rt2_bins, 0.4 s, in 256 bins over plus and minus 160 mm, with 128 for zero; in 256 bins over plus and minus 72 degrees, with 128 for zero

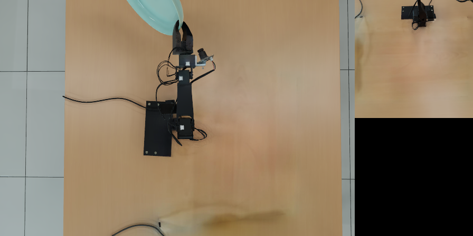R 203 -2 172, 100 2 8, 4 -95 -29, 5. Camera 0 0 706, 2 3 -100, 0 -100 -3

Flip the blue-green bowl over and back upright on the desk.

0 128 129 128 212 126 134 255
